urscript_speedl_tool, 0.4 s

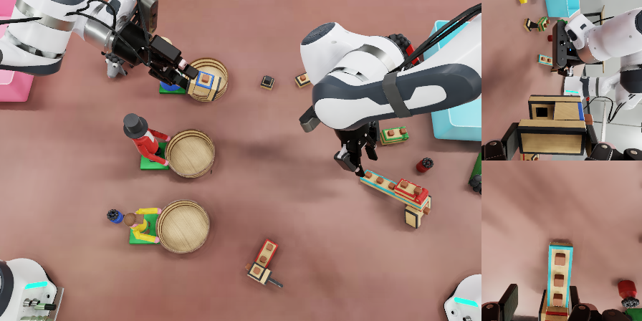R 280 807 302, 44 79 -43, 65 5 76, 52. L -117 653 435, 85 31 -43, 26 -95 -19, 63. Camera 896, -2 93 36, 100 2 0

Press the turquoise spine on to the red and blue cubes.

speedl(in_tool([-0.008, 0.008, 0.022, 0.01, -0.07, 0.05]), a=5) # right
rq_move(106) # right
speedl(in_tool([0.000, 0.000, 0.000, 0.00, 0.00, 0.00]), a=5) # left
rq_move(188) # left
